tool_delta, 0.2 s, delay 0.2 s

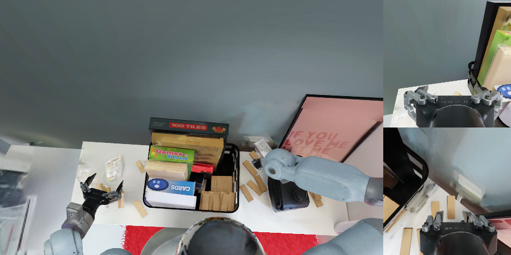R 281 1188 342, 2 94 33, 82 -21 54, 45. L -298 1064 236, 22 56 80, 97 -1 -26, 104. Camera 1284, 0 93 37, 100 0 0

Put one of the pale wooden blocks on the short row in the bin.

R501497541500500500499
